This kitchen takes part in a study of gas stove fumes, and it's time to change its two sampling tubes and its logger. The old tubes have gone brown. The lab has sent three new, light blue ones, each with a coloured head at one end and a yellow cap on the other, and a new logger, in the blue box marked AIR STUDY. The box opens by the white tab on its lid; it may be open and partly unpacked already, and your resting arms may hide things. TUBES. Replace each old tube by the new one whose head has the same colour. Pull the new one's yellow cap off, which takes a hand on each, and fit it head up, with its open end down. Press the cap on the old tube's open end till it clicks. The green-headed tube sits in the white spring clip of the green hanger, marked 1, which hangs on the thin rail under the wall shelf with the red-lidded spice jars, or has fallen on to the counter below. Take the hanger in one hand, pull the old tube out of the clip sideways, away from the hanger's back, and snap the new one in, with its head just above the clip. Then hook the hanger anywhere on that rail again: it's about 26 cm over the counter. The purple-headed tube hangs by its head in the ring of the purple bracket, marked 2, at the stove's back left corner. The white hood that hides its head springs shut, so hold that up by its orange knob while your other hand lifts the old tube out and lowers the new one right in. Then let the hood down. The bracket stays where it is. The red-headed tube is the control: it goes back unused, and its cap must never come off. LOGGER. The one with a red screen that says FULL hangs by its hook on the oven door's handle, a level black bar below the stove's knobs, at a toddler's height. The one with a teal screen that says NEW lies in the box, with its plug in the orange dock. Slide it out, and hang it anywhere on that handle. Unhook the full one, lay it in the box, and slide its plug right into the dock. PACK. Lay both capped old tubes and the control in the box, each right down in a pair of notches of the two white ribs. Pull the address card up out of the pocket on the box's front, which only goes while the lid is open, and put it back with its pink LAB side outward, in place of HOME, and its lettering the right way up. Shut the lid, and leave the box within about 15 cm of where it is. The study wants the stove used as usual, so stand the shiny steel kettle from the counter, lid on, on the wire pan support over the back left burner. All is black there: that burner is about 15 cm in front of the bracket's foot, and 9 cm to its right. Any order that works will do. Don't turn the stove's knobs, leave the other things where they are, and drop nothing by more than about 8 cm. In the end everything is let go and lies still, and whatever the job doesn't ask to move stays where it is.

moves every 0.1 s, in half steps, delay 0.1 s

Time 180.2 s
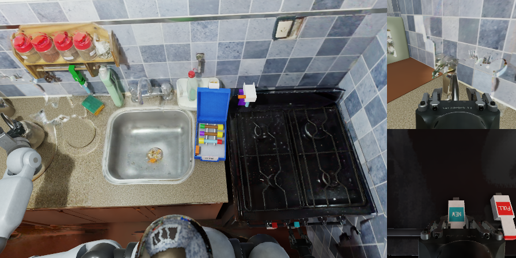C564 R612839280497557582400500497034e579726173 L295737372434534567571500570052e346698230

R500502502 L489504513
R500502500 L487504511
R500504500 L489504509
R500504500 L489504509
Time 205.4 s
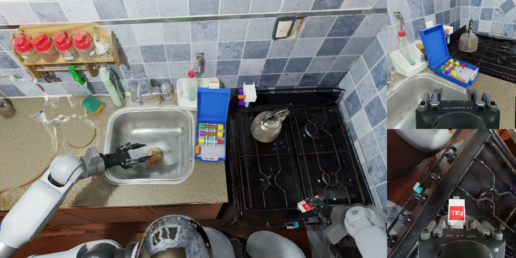C564 R604767297485593534442464573034e596631213 L449739340575550543550500413052e346698230

R479490545494504506490
R473488554491508509490
R466486568491506509490e522490571
R479492545494504506490e511490553
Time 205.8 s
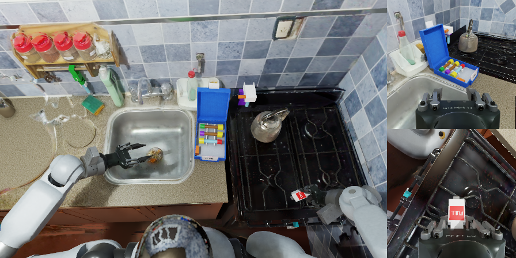C564 R599765306481594530449465578034e599631222 L449739340575550543550500413052e346698230

R475494541494504506490
R463492548491510509490
R454488559489510509490
R472492540494504506490
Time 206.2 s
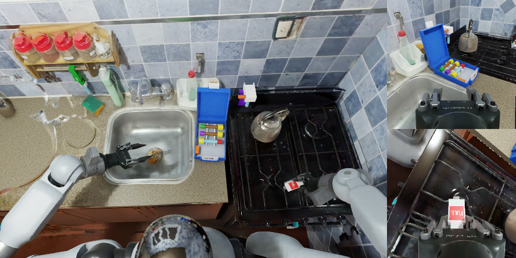C564 R592764315477594525457467584034e602630232 L449739340575550543550500413052e346698230

R466496536494504506490
R452496539491510509490
R441494549491508511490
R462496532494504506490
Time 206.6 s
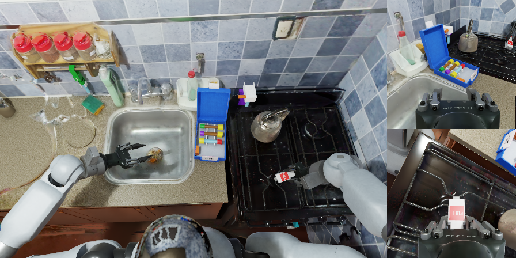C564 R584763323473594521464470588034e604631241 L449739340575550543550500413052e346698230

R460498528494506506490
R444500531491510509490e516516537
R434500536491508511490e519522543
R454498525494504508490
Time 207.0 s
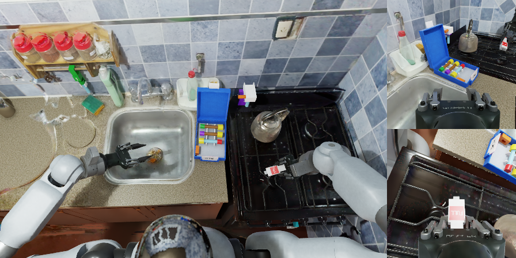C564 R573763329468593517472473592034e606633249 L449739340575550543550500413052e346698230

R455500523494506506490
R442500527492510508490
R430500528491508511490
R455500521496504508490
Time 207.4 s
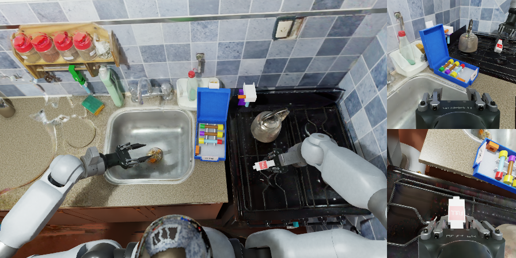C564 R562763334464592514480478595034e607635257 L449739340575550543550500413052e346698230

R457502521494506506490
R442500527491510509490
R432500530491508509490e503522550
R457500519494504506490e504516532
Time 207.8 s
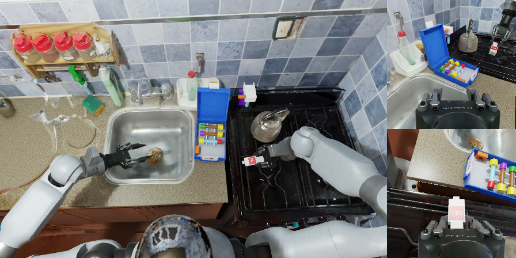C564 R552763338459591511487482598034e607637266 L449739340575550543550500413052e346698230

R453500521494504508490
R442500527491510509490 Le500490502
R432500532491510509490 Le500488502
R455500521496504506490
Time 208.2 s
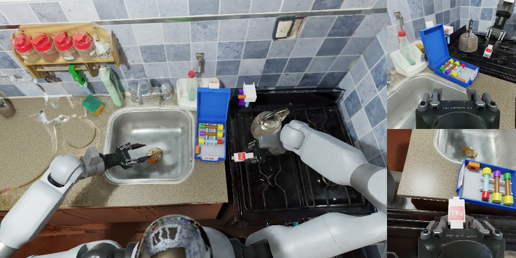C564 R540763343453588508495488599034e606640275 L449739340575550543550500413052e346697230

R455502521496504506490
R442500527491510509490
R432500532489510509490e487520551
R457502523494506506490e492516534
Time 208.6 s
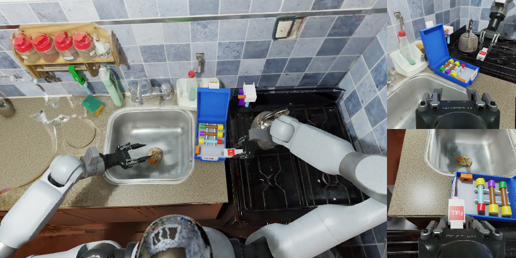C564 R530764347449586506502494600034e603642283 L449739340575550543550500413052e346697230

R453506521496504506490
R442512525494506508490
R436514526494506508490
R459510520496504504490
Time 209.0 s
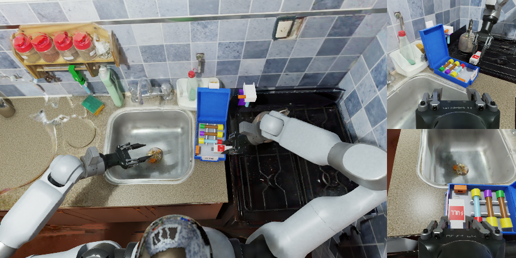C564 R519766352445583505507499600034e600645291 L449739340575550543550500413052e346697230

R469518512
R473526512e492520528
R476528507500500502490e492522526
R480520507
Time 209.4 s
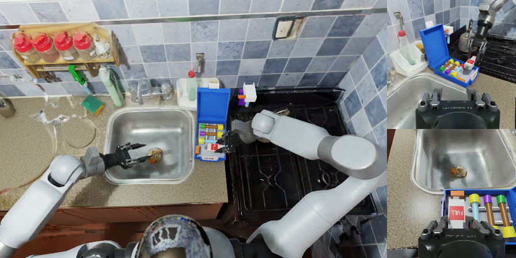C564 R514770354444583505508500600034e597648297 L449739340575550543550500413052e346697230

R484516507
R484512505
R486510505
R488508505
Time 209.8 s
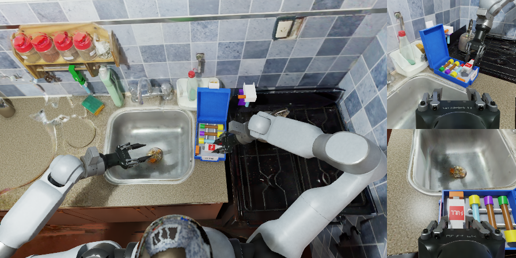C564 R512773355444583505508500600034e596650300 L449739340575550543550500413052e346697230

R488508505
R488510505
R490506503
R492500502
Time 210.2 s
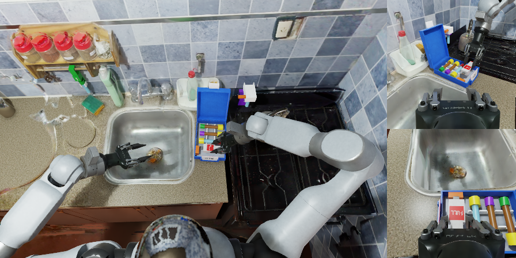C564 R511776355444583505508500600034e595651302 L449739340575550543550500413052e346697230

R494496502
R496498502
R496498502
R496498502
R496498502
hold
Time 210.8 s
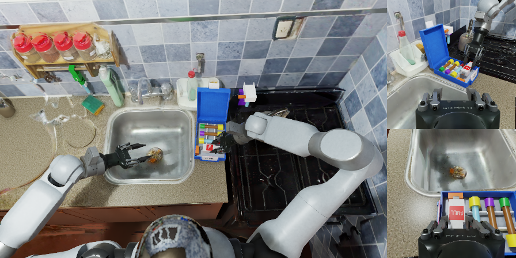C564 R510775356444583505507499600034e594651303 L449739340575550543550500413052e346697230

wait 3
R500506500
R500512498
R502516498
R502516498
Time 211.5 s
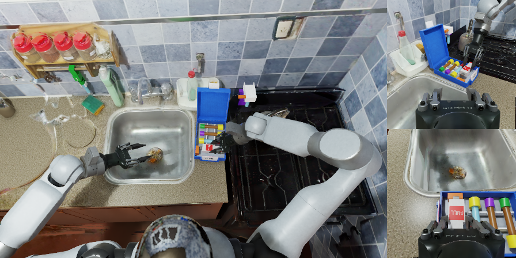C564 R510777356443582505507499600034e594652303 L449739340575550543550500413052e346697230

R502516498
R502516498
R502516498
R502512500
